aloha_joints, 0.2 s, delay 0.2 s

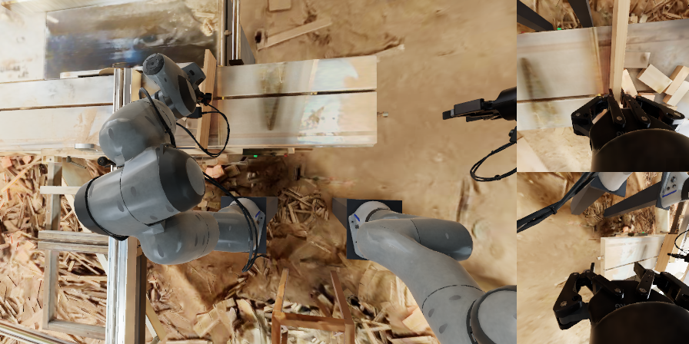R joints 4 -23 -39 -142 9 107 -35, 330 -408 378, -1 47 -88, 0 88 47, 88. L joints -2 9 19 -140 -5 148 28, 464 413 213, 0 1 -100, 9 100 1, 18. Camera 152 6 1148, 3 18 -98, 1 -98 -18
[-0.029, 0.155, 0.340, -2.442, -0.087, 2.579, 0.491, 0.20, 0.062, -0.409, -0.686, -2.481, 0.154, 1.875, -0.602, 1.00]

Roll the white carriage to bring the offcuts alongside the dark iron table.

[0.037, 0.196, 0.360, -2.385, -0.120, 2.553, 0.605, 0.00, 0.062, -0.408, -0.686, -2.481, 0.154, 1.875, -0.602, 1.00]
